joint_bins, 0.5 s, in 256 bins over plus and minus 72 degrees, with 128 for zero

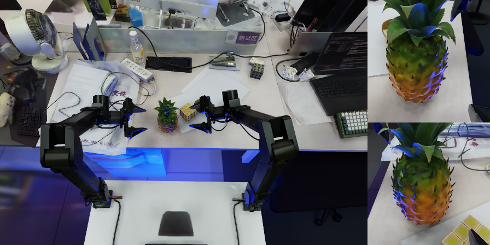R joints 13 104 57 -3 -67 -49, 334 -56 105, 0 95 -31, 100 -1 -1, 88. L joints 3 96 51 -23 70 68, 316 153 105, 15 -94 -32, -99 -17 3, 88. Camera -111 -12 911, 46 -1 -89, 1 -100 2

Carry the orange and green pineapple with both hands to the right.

137 133 128 147 135 144 255 118 130 124 157 123 104 255
